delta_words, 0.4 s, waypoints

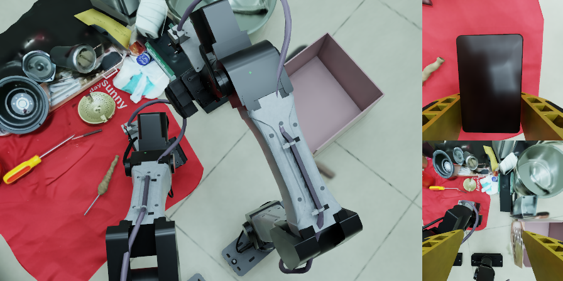R -10 729 342, -28 89 35, 79 1 62, 93. L -121 1017 274, -11 95 30, 88 -5 47, 69. Camera 1042, 1 95 30, 100 -1 0

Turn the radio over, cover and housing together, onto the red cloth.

R right 2 up 2 tipaway 1 cw 1 open 1 L left 9 down 4 near 8 tipnear 1 ccw 1 tipleft 3 close 13
